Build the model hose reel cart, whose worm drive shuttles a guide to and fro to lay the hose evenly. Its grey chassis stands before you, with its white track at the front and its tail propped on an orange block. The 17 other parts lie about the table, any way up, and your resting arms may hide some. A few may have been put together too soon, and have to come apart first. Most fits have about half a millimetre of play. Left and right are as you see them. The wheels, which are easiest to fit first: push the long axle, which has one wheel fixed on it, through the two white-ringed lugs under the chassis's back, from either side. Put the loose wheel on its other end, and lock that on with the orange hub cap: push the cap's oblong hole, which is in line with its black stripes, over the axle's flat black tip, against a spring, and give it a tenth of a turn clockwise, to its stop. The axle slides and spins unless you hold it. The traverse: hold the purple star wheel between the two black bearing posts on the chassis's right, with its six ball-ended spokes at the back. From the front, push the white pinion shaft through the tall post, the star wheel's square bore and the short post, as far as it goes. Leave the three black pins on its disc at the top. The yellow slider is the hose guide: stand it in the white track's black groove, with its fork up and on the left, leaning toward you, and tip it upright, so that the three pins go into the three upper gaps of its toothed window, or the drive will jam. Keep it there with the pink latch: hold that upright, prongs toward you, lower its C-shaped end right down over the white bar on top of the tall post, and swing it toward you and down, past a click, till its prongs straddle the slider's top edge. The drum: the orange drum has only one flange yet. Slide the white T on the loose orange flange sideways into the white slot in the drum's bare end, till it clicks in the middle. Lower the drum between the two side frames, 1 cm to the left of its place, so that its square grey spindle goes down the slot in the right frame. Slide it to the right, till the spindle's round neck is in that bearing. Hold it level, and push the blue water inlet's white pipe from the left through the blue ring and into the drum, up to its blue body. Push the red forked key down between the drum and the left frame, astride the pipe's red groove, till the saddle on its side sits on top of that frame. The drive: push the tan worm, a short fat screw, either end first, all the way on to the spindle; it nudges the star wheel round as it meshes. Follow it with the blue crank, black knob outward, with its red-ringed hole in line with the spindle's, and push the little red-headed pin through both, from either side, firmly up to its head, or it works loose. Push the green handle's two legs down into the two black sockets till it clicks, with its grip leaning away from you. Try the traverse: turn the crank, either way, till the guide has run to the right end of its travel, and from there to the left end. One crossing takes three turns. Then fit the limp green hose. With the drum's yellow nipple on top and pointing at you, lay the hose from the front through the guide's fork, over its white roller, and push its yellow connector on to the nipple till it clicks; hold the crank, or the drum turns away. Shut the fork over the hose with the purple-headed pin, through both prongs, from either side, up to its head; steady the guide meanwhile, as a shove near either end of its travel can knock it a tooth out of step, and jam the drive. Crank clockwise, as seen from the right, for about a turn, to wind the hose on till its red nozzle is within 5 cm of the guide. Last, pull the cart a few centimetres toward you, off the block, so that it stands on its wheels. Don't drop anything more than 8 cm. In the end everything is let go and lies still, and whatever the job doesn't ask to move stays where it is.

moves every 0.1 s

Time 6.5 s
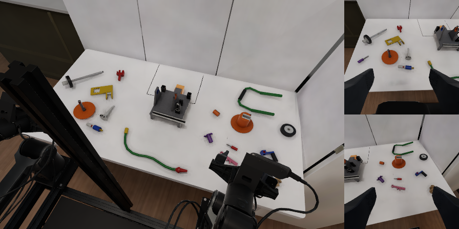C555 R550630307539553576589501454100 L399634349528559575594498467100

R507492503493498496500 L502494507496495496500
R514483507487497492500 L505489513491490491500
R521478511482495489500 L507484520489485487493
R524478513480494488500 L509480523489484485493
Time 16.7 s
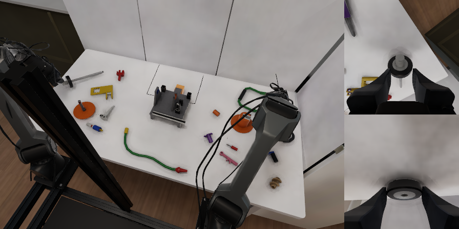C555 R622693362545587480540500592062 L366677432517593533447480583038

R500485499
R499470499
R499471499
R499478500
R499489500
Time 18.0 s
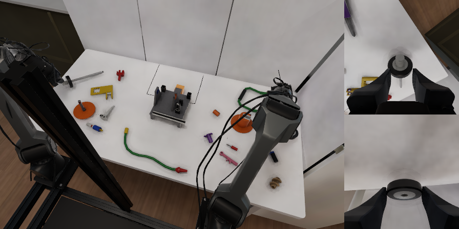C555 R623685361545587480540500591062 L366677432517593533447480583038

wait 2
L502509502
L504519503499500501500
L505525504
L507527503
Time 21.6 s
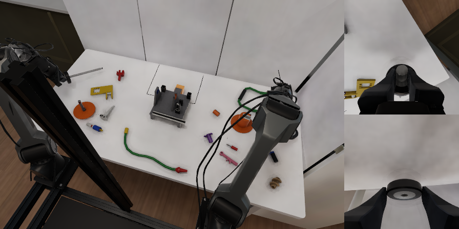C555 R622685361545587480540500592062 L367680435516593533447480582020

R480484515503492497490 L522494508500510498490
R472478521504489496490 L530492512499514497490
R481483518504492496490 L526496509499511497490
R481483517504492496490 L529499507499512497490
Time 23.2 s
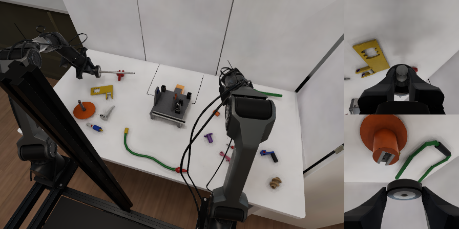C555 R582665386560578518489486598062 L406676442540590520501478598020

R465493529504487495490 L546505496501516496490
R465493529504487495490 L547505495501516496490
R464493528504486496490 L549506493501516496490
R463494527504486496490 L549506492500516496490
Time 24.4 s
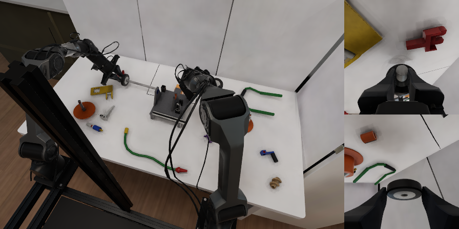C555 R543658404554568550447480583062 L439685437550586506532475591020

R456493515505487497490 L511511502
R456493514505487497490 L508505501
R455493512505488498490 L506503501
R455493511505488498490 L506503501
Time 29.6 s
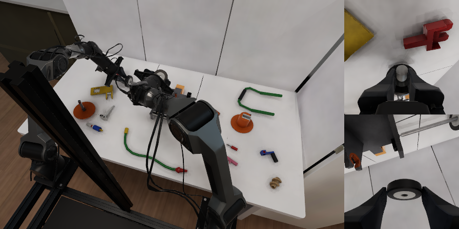C555 R486649406523552582413474542062 L442687437551586505534474591020

hold
L500497501
L500497502
L501497502
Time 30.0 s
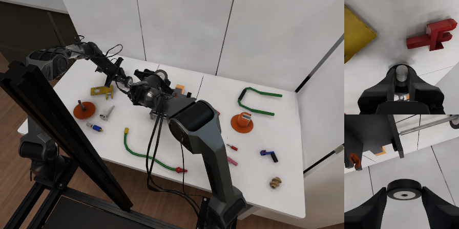C555 R486649406523552582413474542062 L442687437551586505534474590020

L501498502
hold
hold
hold
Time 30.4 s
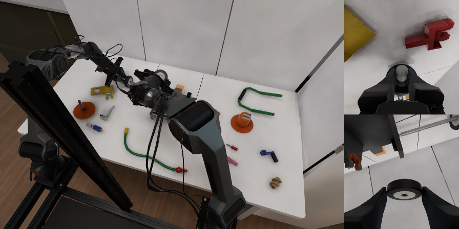C555 R486649406523552582413474542062 L442687437551586506533474590020

hold
L502500499
L505500499
L506500499
L507499499
L506499498
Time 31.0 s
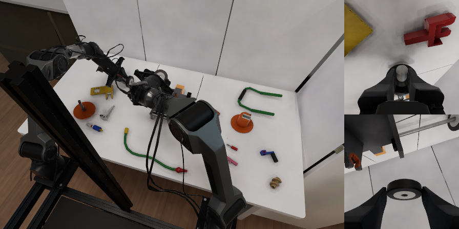C555 R486649406523552582413474542062 L444687437551586506534473590020

L506500498
L504500499
hold
hold
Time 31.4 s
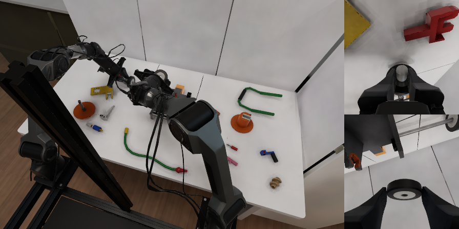C555 R486649406523552582413474542062 L445687436551586506534473590020

hold
hold
L507500498
L513500496
L523500491
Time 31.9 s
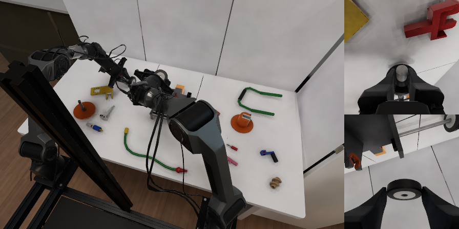C555 R486649406523552582413474542062 L447687435551586506534473590020

L531500488500499499490
L536500486
L538500486
L535501487
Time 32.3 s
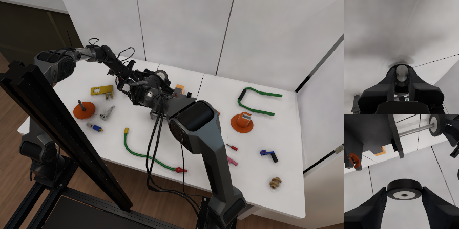C555 R486649406523552582413474542062 L459687431552586506534473590020

L530501489
L524501491
L514501495
L512501496
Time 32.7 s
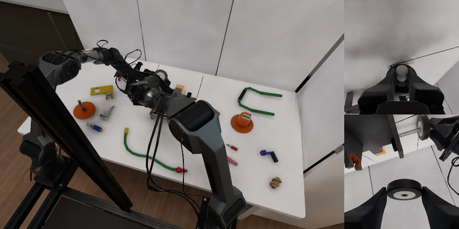C555 R486649406523552582413474542062 L467687427552585506534473590020

L510501497
L511501497
L510501497
L509501498
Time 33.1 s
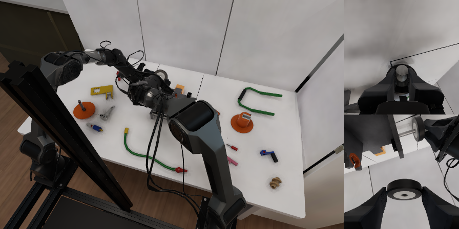C555 R486649406523552582413474542062 L470687426552585506533473591020

L509501498
L509501499
L508501499
L505501500
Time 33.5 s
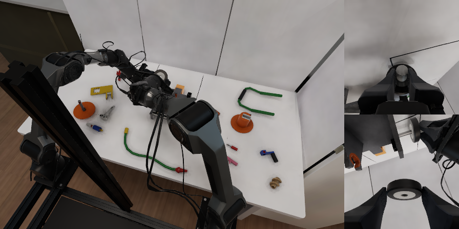C555 R486649406523552582413474542062 L473687425552585506533474591020

L503501501
L502501502
L501501502
L501501502
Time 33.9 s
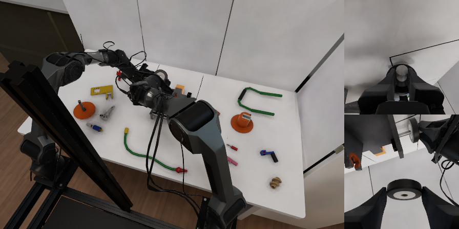C555 R486649406523552582413474542062 L473687425552585506533473591020

L501501502
L500501502
hold
hold
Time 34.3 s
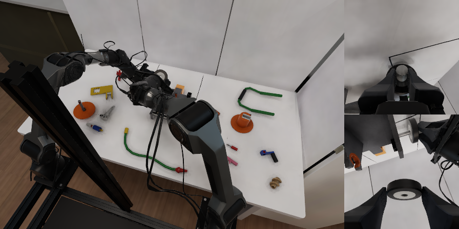C555 R486649406523552582413474542062 L474687425551586506534473590020

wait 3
L502500500500500499490
L505499500
L505499500
L505499499
L506499498
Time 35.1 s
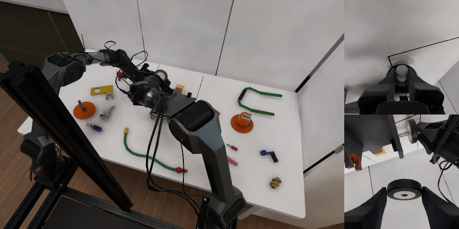C555 R486649406523552582413474542062 L474687425552585506534473590020

L506499498500500500490
L507499498
L506499498
L506499498
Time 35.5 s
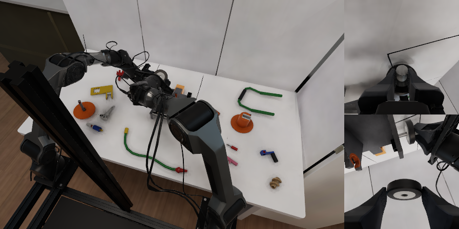C555 R486649406523552582413474542062 L476687424552585506534473590020

L504499499
L503499499
L502499499
hold
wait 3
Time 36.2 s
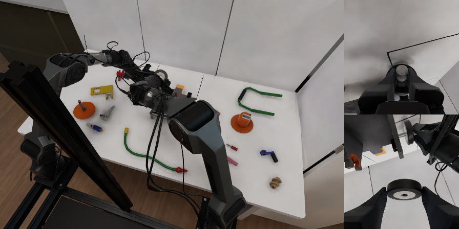C555 R486649406523552582413474542062 L477687424552585506534473590020

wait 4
L502499500
L505499500
L506499500
L508499499
